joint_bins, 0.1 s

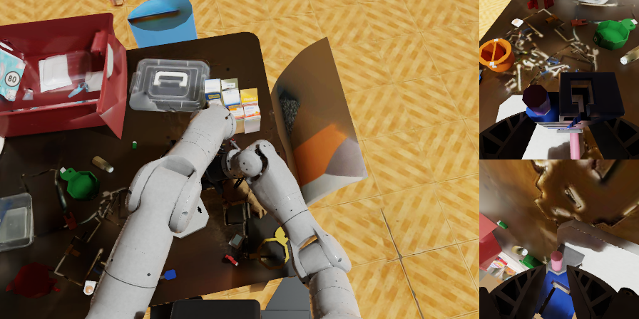R joints -52 -84 50 -59 155 19 -64, 465 132 84, 1 78 -63, -77 -39 -50, 24. L joints 164 111 -89 -55 96 -52 72, 435 186 144, -29 55 -78, 89 45 -1, 58. Camera 69 -40 1194, 38 2 -92, 1 -100 -1

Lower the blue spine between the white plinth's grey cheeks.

128 128 128 128 128 128 128 67 128 128 128 128 128 128 128 207
